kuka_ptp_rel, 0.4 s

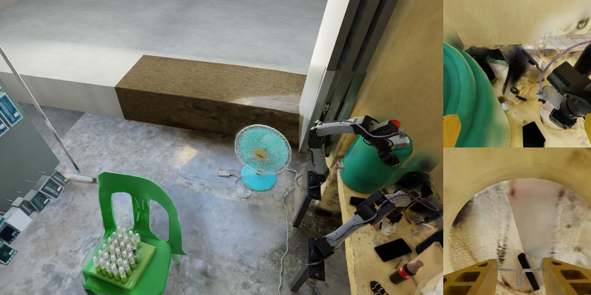R joints 37 127 105 -62 -2 -15, 359 47 44, 5 9 -99, 78 -62 -2, 34. L joints -21 67 101 -70 -18 -12, 272 178 404, 83 1 -56, 0 -100 -2, 94. Camera -363 -806 1328, -15 67 -73, 98 22 0

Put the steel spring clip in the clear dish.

R: PTP_REL {A1 -0.03, A2 -0.05, A3 -0.10, A4 -0.02, A5 0.00, A6 -0.02}
R: GRIP(0.0)
